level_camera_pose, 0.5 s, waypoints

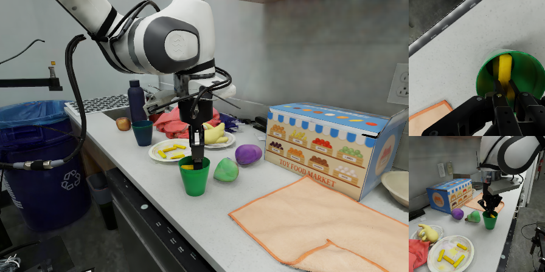R -22 269 490, 0 100 0, -6 0 100, 12. Camera 351, -1 37 93, 100 2 0
R495567373500600500494500600012

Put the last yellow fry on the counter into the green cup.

R495573374500600500494500600000
